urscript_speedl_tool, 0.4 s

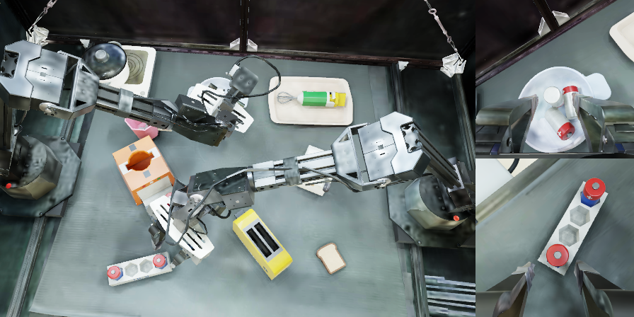R -139 819 147, -35 87 -35, -70 1 72, 42. L -24 793 533, 6 58 81, 84 41 -36, 38. Camera 877, 2 91 41, 100 -2 0

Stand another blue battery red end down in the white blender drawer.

speedl(in_tool([0.000, -0.001, 0.002, 0.00, 0.00, 0.00]), a=5) # right
rq_move(75) # right
speedl(in_tool([0.000, 0.000, 0.000, 0.00, 0.00, 0.00]), a=5) # left
rq_move(91) # left
